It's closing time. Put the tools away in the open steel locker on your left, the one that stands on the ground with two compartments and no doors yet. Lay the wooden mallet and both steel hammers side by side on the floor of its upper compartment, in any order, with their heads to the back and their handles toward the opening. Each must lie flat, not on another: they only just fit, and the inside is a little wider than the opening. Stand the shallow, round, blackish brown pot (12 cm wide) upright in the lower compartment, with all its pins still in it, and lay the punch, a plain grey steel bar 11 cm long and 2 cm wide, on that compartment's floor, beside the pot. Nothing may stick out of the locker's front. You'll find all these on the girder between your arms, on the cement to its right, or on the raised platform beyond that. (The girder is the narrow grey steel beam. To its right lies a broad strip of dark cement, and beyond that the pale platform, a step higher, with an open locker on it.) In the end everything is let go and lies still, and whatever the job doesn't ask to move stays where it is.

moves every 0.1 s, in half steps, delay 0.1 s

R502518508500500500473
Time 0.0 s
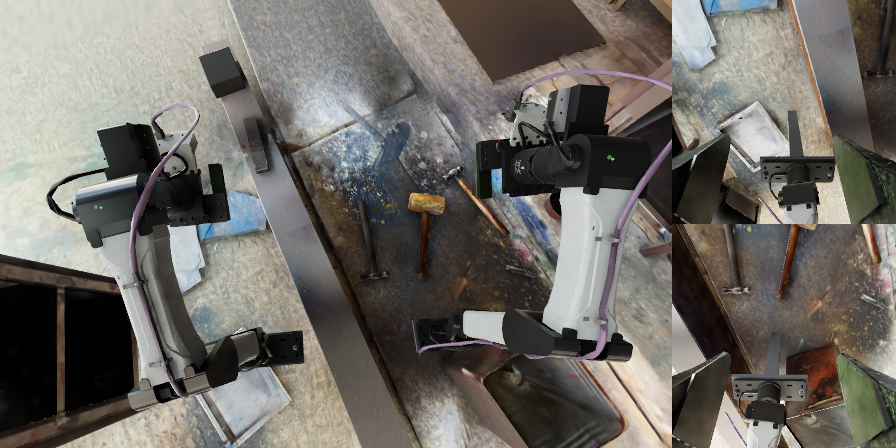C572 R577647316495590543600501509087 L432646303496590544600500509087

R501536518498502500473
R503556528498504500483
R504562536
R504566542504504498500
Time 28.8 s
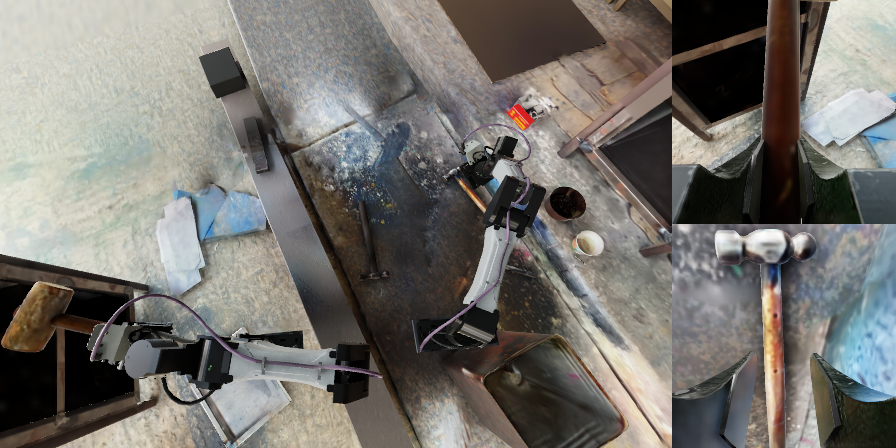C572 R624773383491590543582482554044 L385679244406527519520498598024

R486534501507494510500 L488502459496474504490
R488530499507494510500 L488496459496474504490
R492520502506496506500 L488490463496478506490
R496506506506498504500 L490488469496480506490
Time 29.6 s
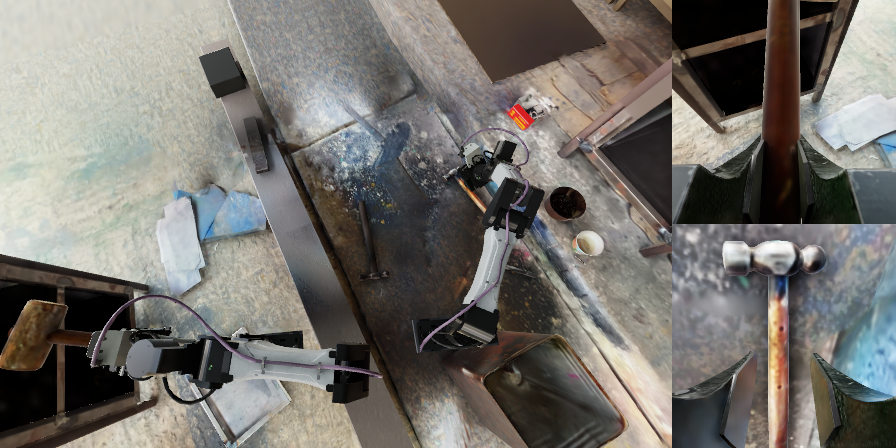C572 R623777383485587547581484556044 L385680239404528509509500600024

R498504492 L496490500
R498502494 L496490502
L496490504502502506490
L496490506502504506490
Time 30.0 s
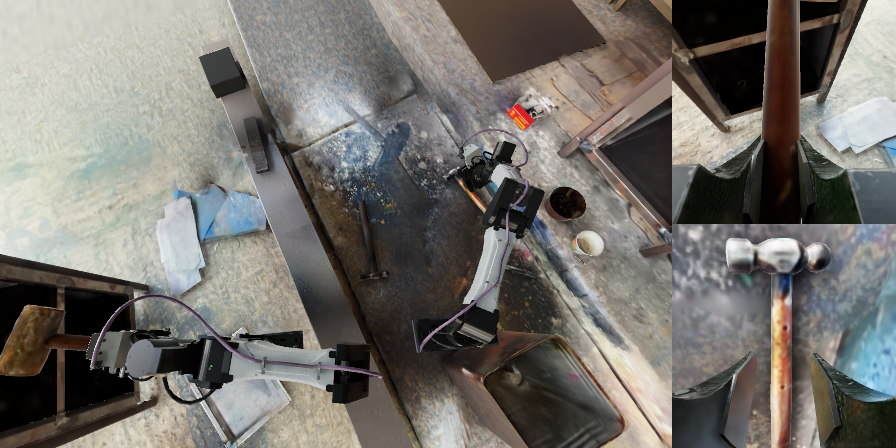C572 R622778382485587546581485556044 L385680238404527506506500600024

L496490506502504506490
L496492504
L496492504
L496492506
L496492504
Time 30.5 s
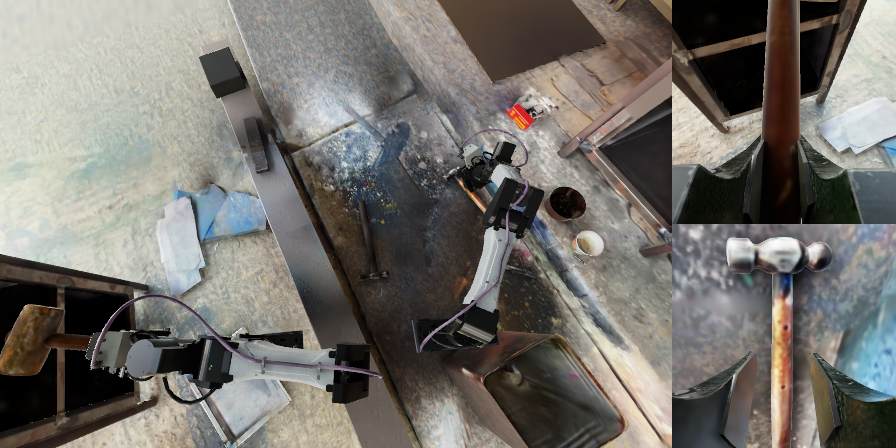C572 R622778382485587546581485556044 L385680239404527507507500600024

L496490502
L496488502
L496488500
L496488500
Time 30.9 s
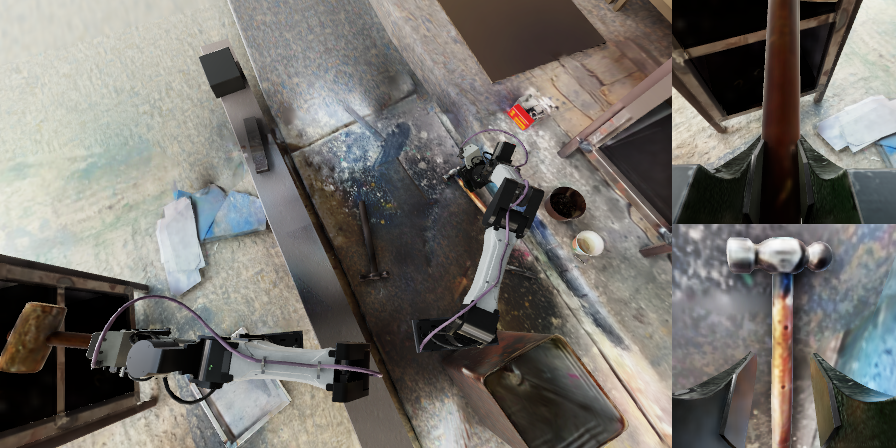C572 R622778382485587546581485556044 L385680239404527508508500600024

R510516495500500498516 L486488497500498504490
R519532489500500498516 L478490493500496504490
R523544485500500498511 L463490486500492504490
R525552483 L451490481500490504490
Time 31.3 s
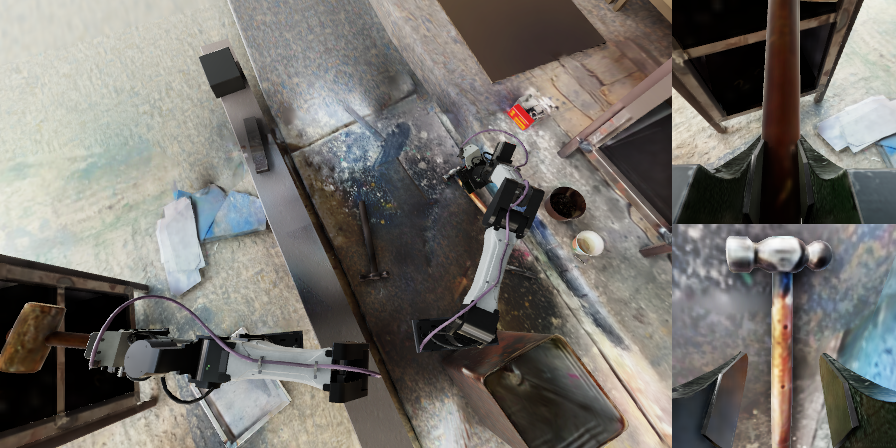C572 R623779382485588546581485556059 L383681239404529508508500600024

R523548487 L437484475502486508490
R520534501 L425476470501484512490
R519520513506498496500 L414470465501482514490
R517518515508498494500 L406458461501480520490
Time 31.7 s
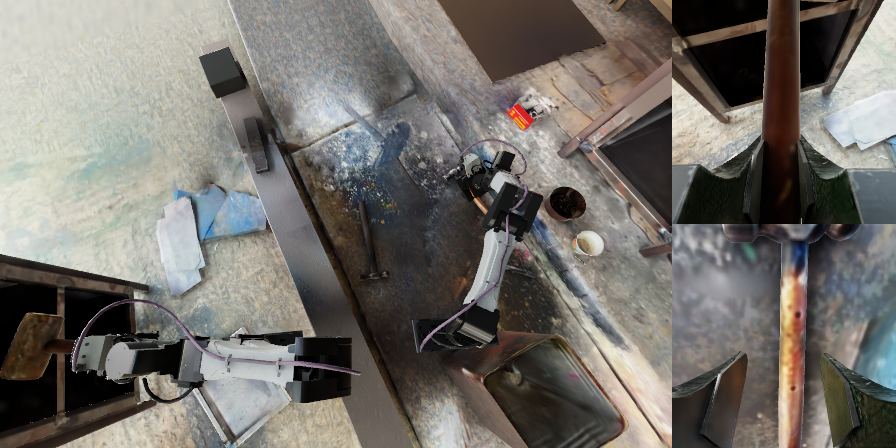C572 R625786377485589543582487556060 L376688236407537503503499600024

R513522511506500496500 L398446459501480524490
R512528503 L392434456501478528490
R512532503 L386428454500478532490
R514532503 L384428452500476532490
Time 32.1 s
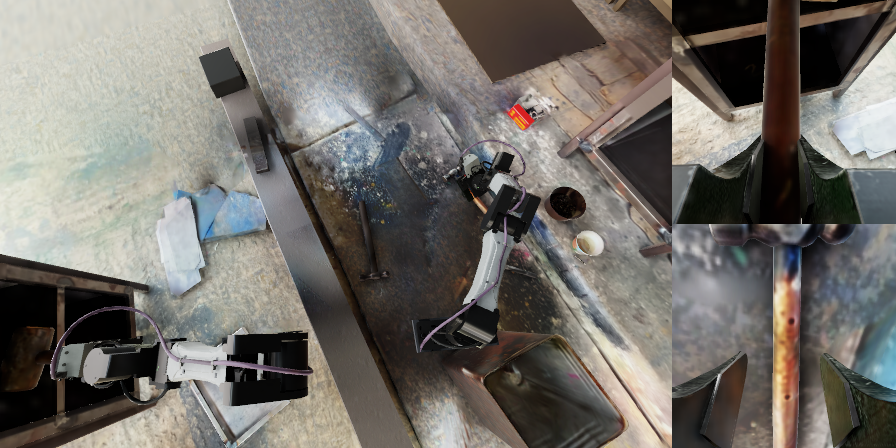C572 R626789378485588545582485556060 L365693232409540497496498600024

R514526507 L386438450500476530490
R512522507 L390446450499476528490
R510514505 L395456448499476526490
R508510504 L397462448499476524490
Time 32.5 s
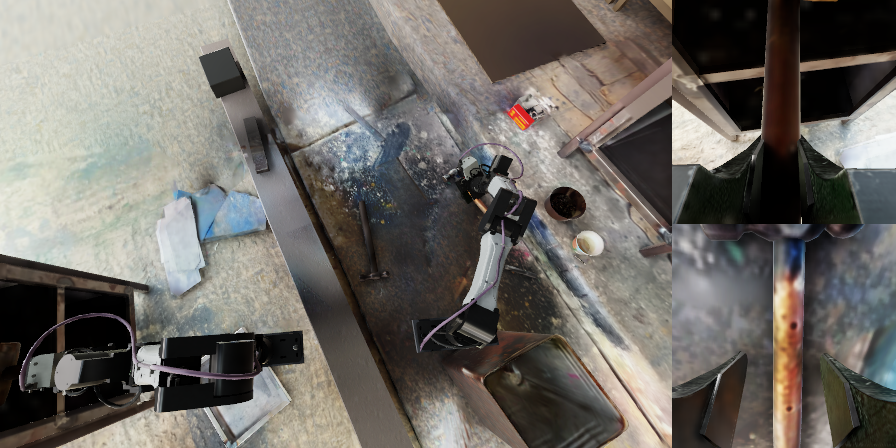C572 R626792378486588545582485555060 L350693226407536491489498599024

R508506502 L397464448499476524490
R508506504 L399466449499476524490
R508506504 L399468449499476524490
R508506504 L401470447499478522490
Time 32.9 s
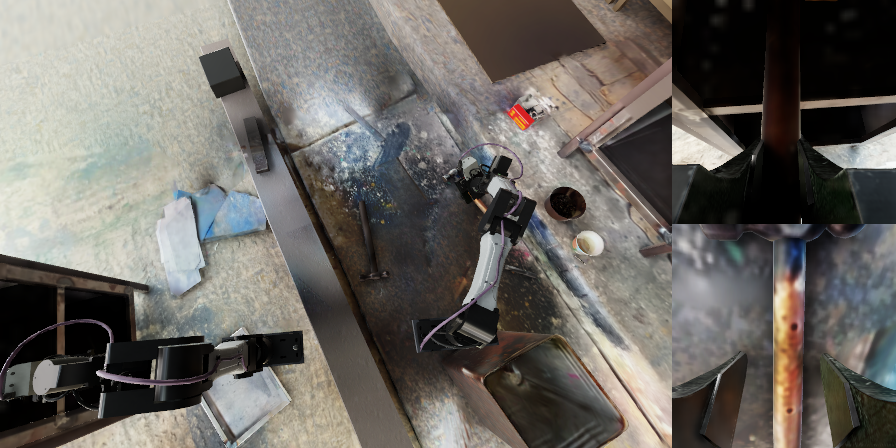C572 R626793378486588545582485555060 L337697221407534484482497598024

R506506500 L401474447499478522490
R504506498 L403476445499478520490
R502506498 L405478447499478518490
R500506496 L405480447499480516490
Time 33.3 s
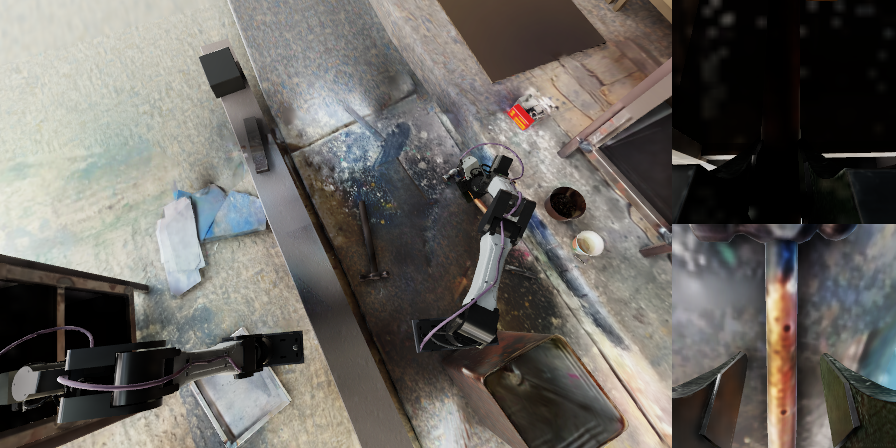C572 R627792379486588546582483555060 L323700216407530479476496597024

R500506496 L409480447499482512490
R498506494 L413480447499484510490
R498506494 L421484450500484504490
R498506494 L432492454500486500490
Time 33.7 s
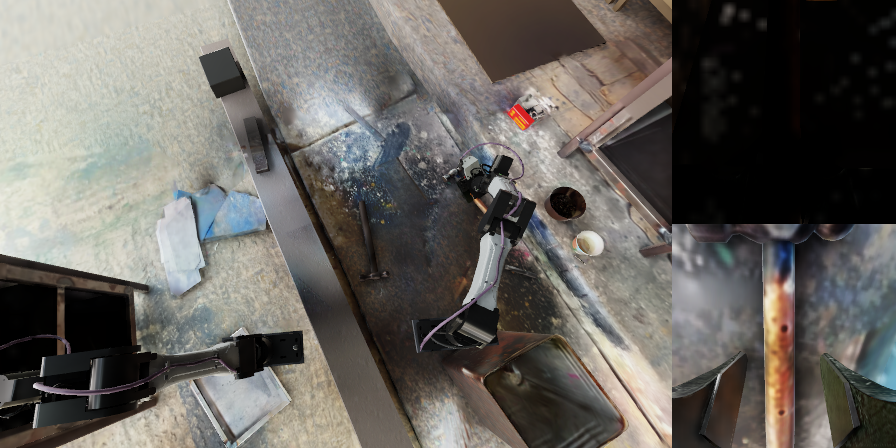C572 R627792379486587547582483555060 L310700210407527475472495596024

R498506494 L452500463502488496490
R498506494 L466514468502488492490
R498506496 L474520471503486490490
R498506496 L475520473503486490490
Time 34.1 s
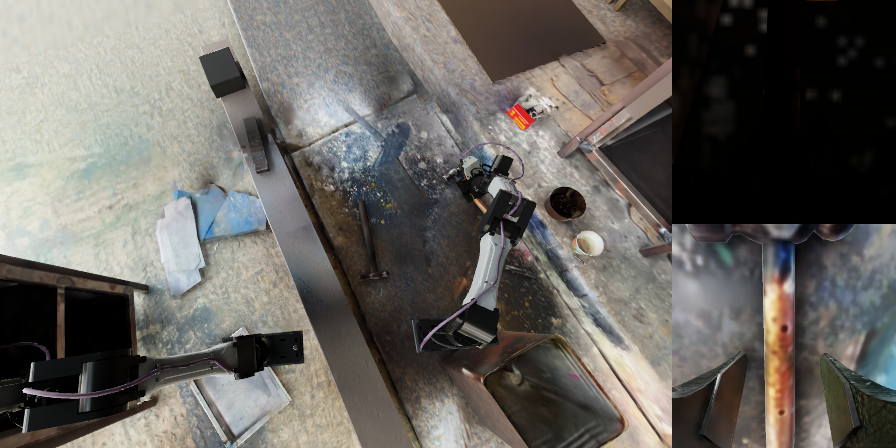C572 R627792379486587547582483555060 L302700206407526473470494595024

R498506496 L479516473503486490490
R498506496 L483506475500488494490
R498506496 L485502475500488496490
R498506496 L485504475500488496490
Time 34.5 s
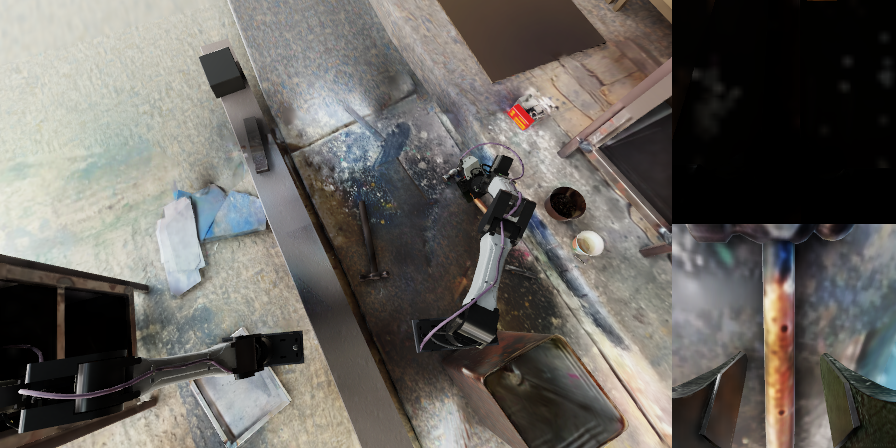C572 R627792379486587547582483555060 L299704205409531472469494595024

R498506496 L485508475500488496490
R498506496 L487514475500488494490
R498506496 L491514478500488494490
R498506496 L495514480500488494490
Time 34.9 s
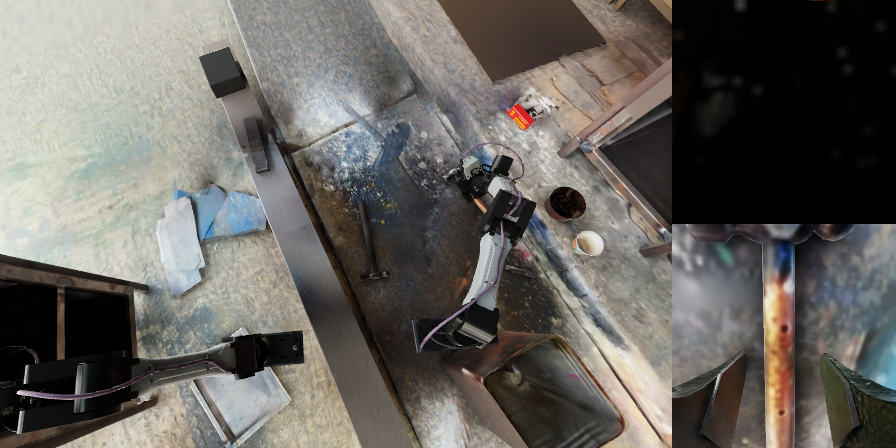C572 R627792379486587547582483555060 L298704204409531472469493595024

R498506496 L497514480500488494490
R498506496 L497514482500488494490
R498506496 L497514482500488494490
R498506496 L499514482500490494490
R498506496 L501514484498490494490
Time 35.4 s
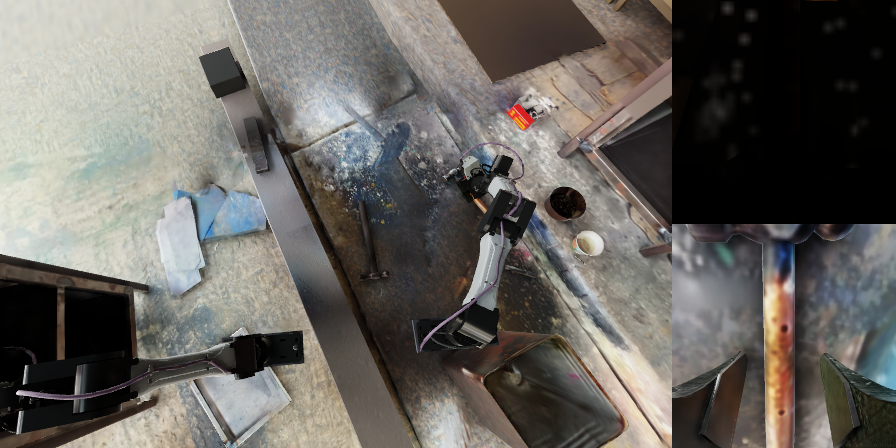C572 R627792379486587547582483555060 L297704204410531471467493594024

R498506496 L503512488498494496490
R498506496 L504512492498496496490
R498506496 L504512494
R498506496 L504512494
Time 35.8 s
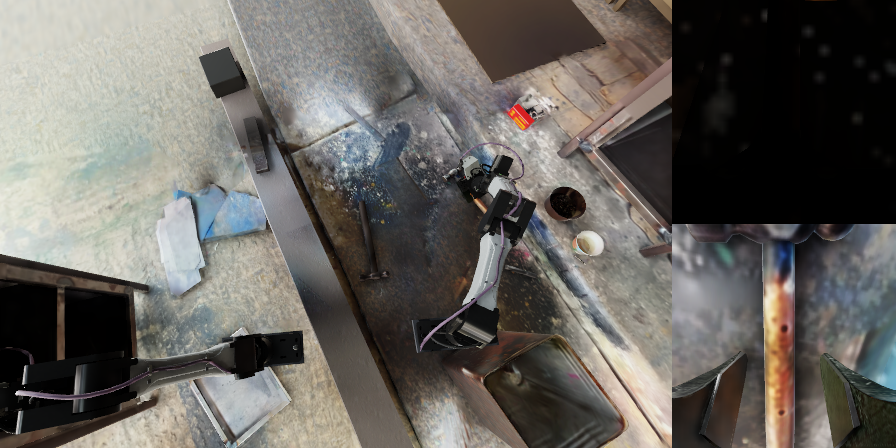C572 R627792379486587547582483555060 L297704203410532469465493593024

R498506496498500500460 L504512494500498496521
R498506496498500500460 L504510494500498496521
R498504496498500500460 L504512496500498496519
R502502498500500500477 L520548507503502482500
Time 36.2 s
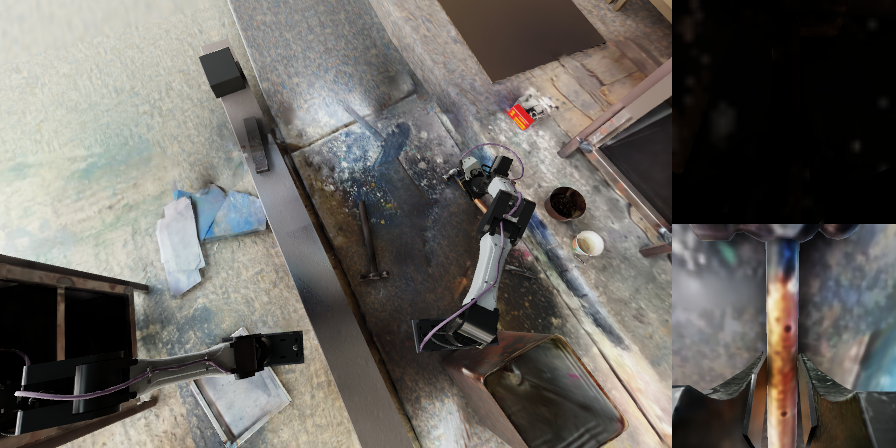C572 R627793379486587546581484556024 L294698200409523465463492593043

R500502498500500500477 L529572516505504474500
R500502498500500500477 L529572518505506474500
L527572517505506474500
L523562517505506476500
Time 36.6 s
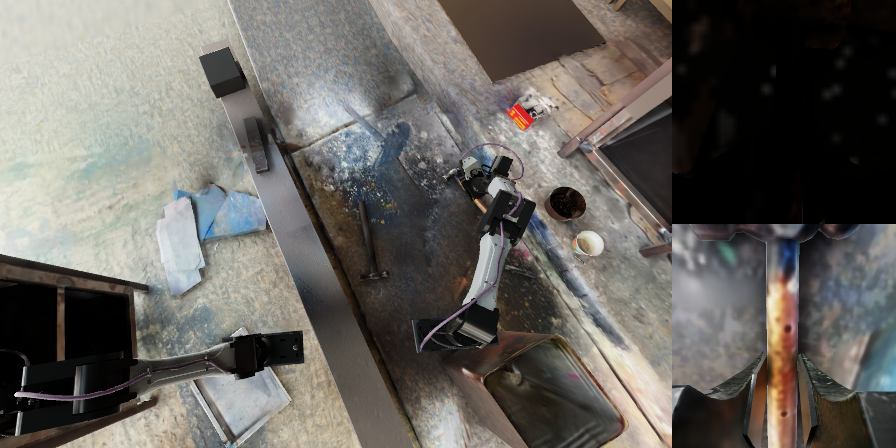C572 R627793379486587546581484556024 L294698200409523464462493592044

L515546513503504482500
L521520515500504492500
L527494515498502502500
R500478498 L547472525495502510500
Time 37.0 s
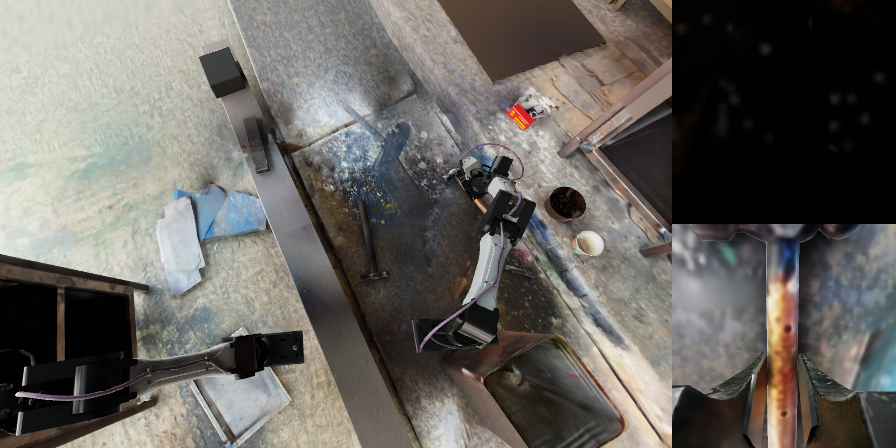C572 R627793379486587546581484556024 L297704200411529465462494592044

R498454498 L568460532495502510500
R498442498 L568454536496502508500
R482420499494504500490 L560446533495500510500
R468394506494508502490 L555442529495498512500
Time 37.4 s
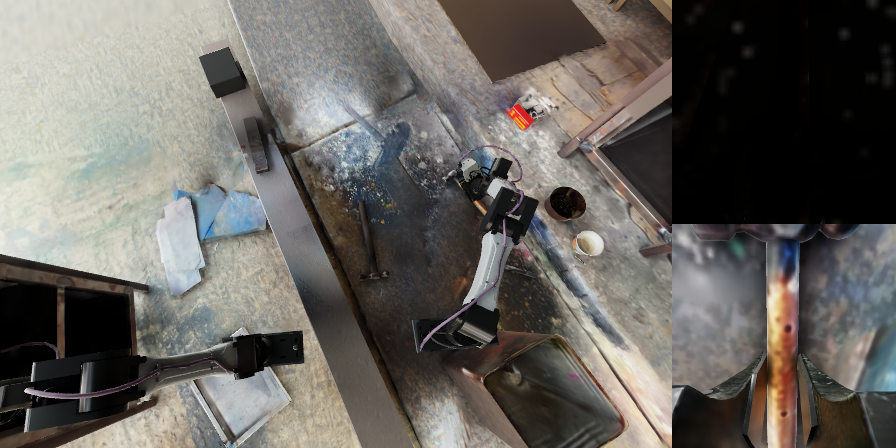C572 R626793377486587546581483556024 L308704205410529466463494593044

R459370516494510500490 L559438525495498512500
R472366537500510498490 L541436516495496514500
R487368563510508493490 L518436507495496514500
R506372582519506491490 L498436500495496516500
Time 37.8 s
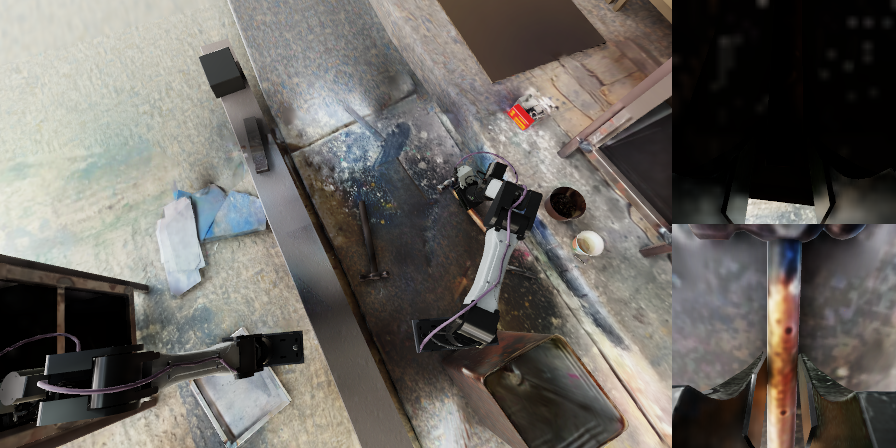C572 R619792366483592535583494555024 L317704209411531467464495593044

R518374585521506489490 L492434498497496518500
R523376587523504489490 L492434498497496518500
R523378587523504489490 L492434498497496518500
R523376587522504491490 L492434498495496518500
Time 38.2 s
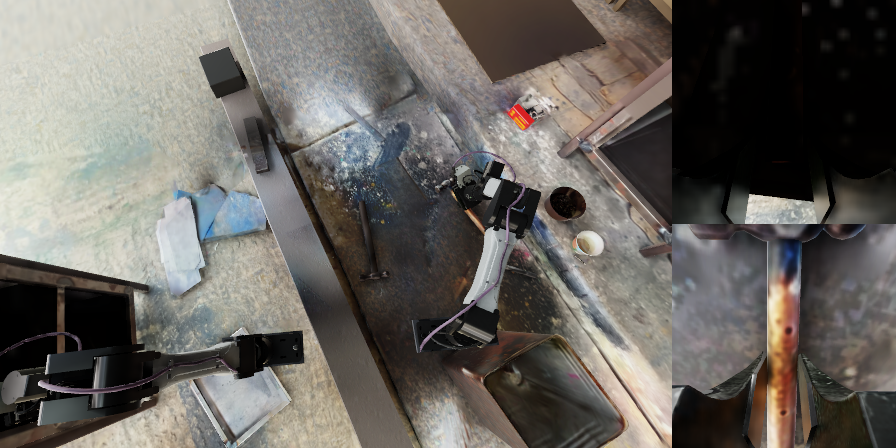C572 R618792366483593534584495554024 L318704209411531467464495593044

R522380585522502491490 L492440500497498516500
R494376572516504493490 L516456509497498512500
R467382554510508495490 L539476516500498504500
R460406534506508496490 L543494516
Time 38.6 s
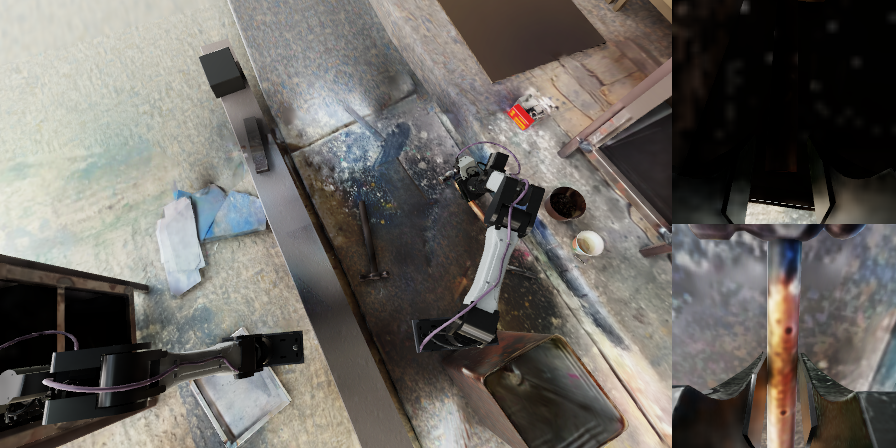C572 R618781373487591539585490552024 L318696209409524466463494593044

R443430509500510500490 L549496519502500498500
R438450491494512500490 L555498521502500496500
R455466484494514500490 L549502519
R454456492496514498490 L549496527502502496500
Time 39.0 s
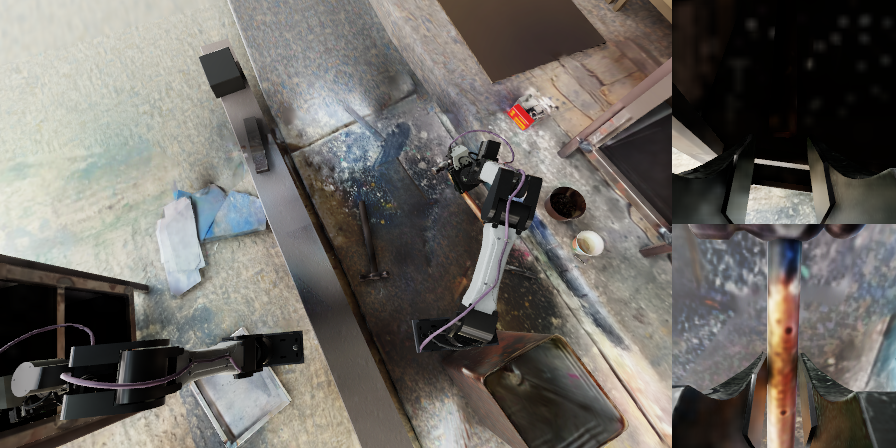C572 R608772374487592537586492550024 L327694213409524466464495593044

R450442497500516498490 L552500531502504494500
R442430499500518496490 L566508540503506490500
R452434507504514496490 L554510531503506490500
R449438509504514498490 L552514535501508490500
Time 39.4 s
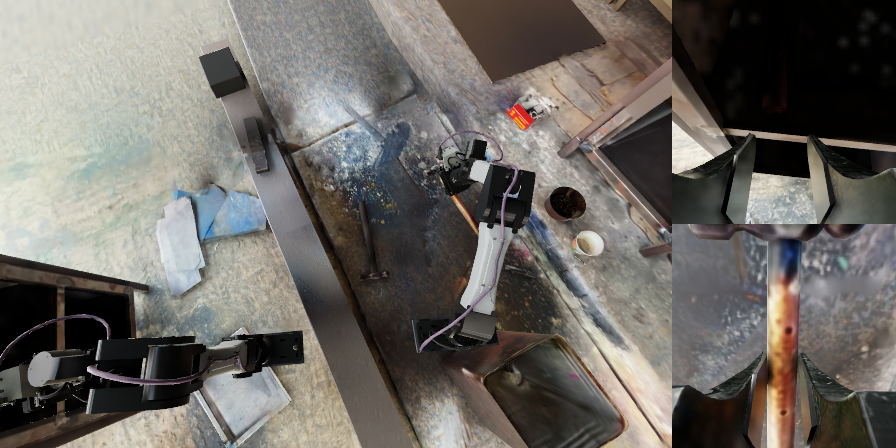C572 R597768370489594533589495545024 L335690218408523469467494594044

R448444497502516498490 L556520539499510486500
R443446485498520498490 L563522551499514484500
R453454487498516498490 L550518539499512486500
R448452489500516498490 L550518539497512486500
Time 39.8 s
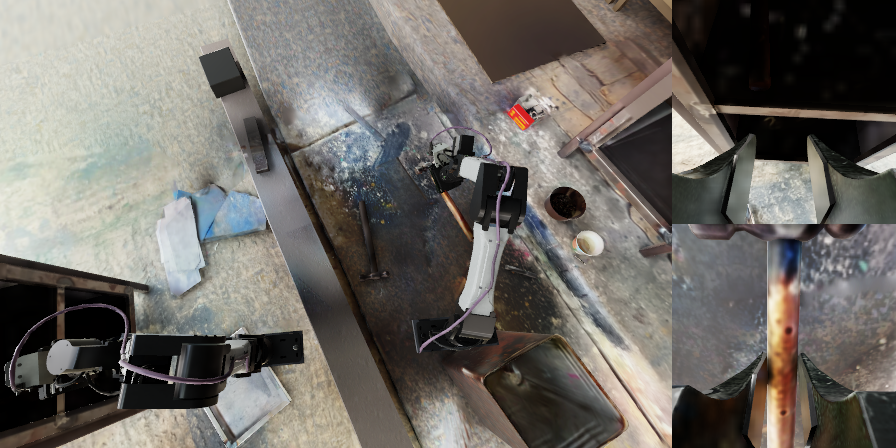C572 R587762368491594532591495540024 L343688225406523474472495596044

R445450485500516498490 L554526543495514484500
R441446475498518498490 L563528553495518482500
R453454481498516498490 L550524539495514484500
R449454479498516498490 L550524537493514484500
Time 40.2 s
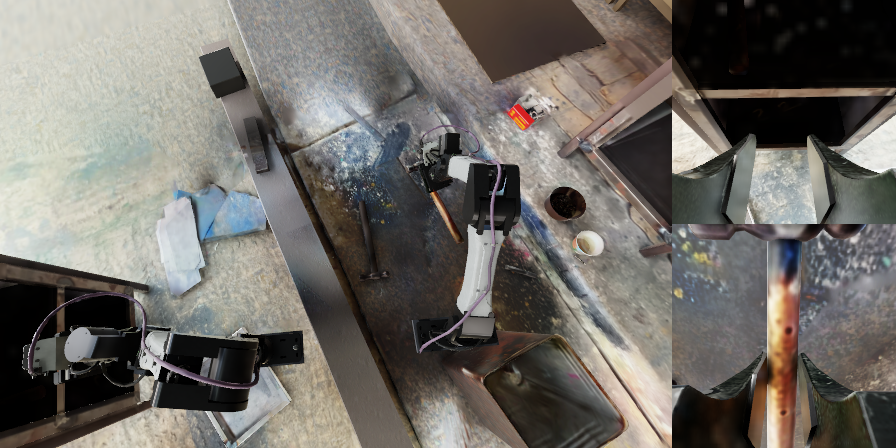C572 R577756366492595531593496535024 L351686233404523482480495598044

R447454473496518498490 L554530541491516481500
R442454461494518498490 L565532552489520481500
R454460467496516498490 L552530537489516483500
R452460467496516498490 L552532535489516483500
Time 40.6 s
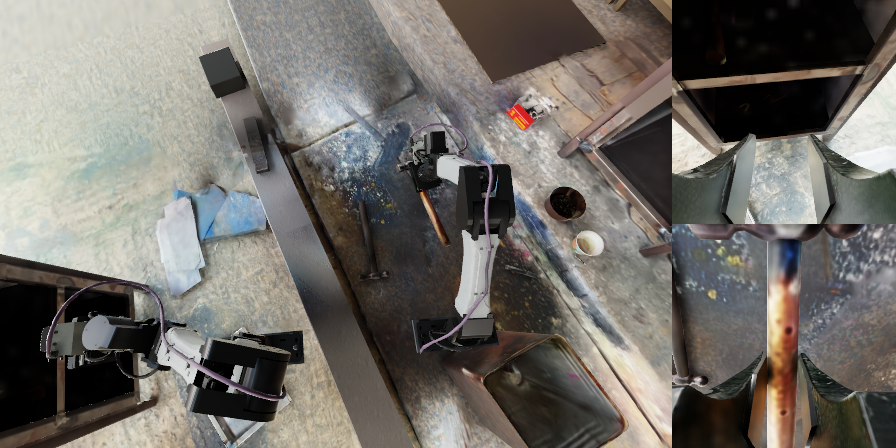C572 R566751363494595531595496530024 L359684242403522491490496599044

R452458465496518498490 L554534535487518481500
R446456459496518498490 L564534545485522481500
R456462464496516498490 L552530533487516483500
R452462461496514498490 L554534531485516481500
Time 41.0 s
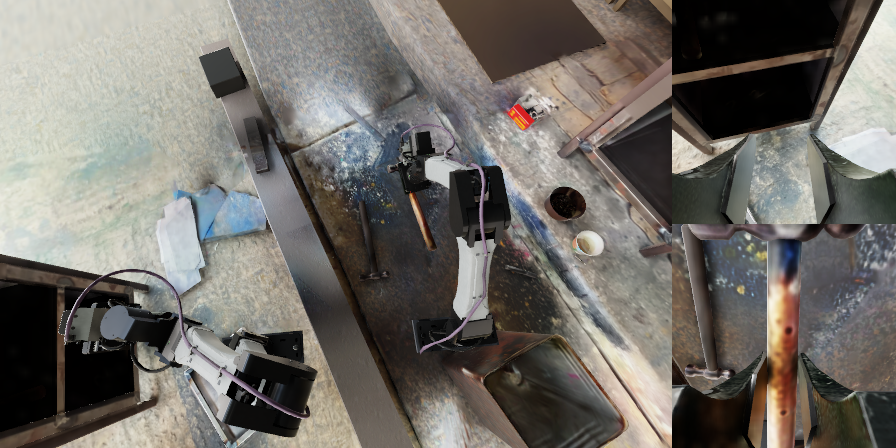C572 R556746359495595530597497525024 L366682250402522501501497600044

R452462459496516498490 L558538531483518479500
R449460451496518496490 L568536542483522481500
R460466458496516496490 L555536527485516481500
R456464458496516498490 L555540525483516481500
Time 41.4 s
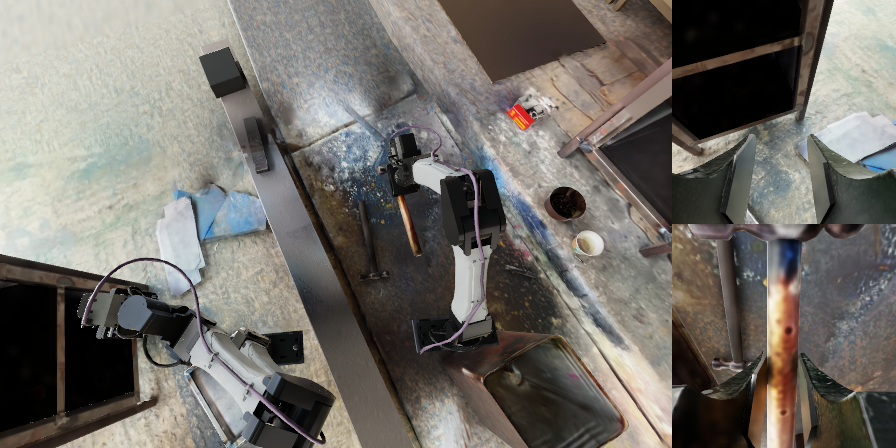C572 R546741354496595530598498520024 L374680258403522513513499599044

R458464458496518498490 L559542525481518481500
R453462449496520496490 L570536536481524483500
R464468456496516496490 L555534521483516483500
R460466454498516498490 L555536517481516483500
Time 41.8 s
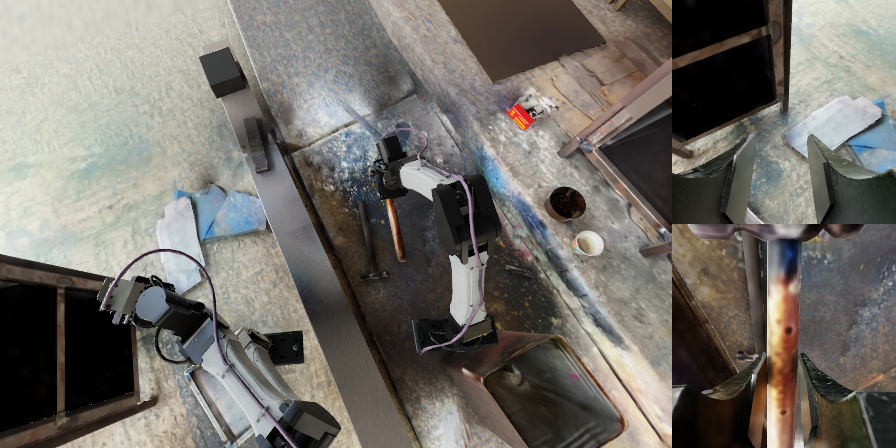C572 R536736349497595530599499514024 L383680265406523525525501597044

R460466452498516498490 L561532519481518483500
R457462448498518496490 L573524530483524485500
R464468458498516496490 L555516517485516487500
R462466456498516496490 L554510511487514489500
